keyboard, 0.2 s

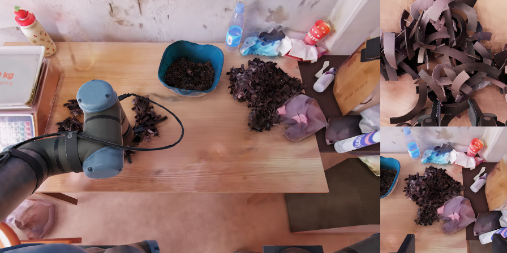R 338 320 287, -1 86 51, 100 0 1, 88. L -192 731 268, 0 100 0, 84 0 54, 35. Camera 753, 0 90 43, 100 0 0

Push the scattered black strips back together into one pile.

L> a17 w27
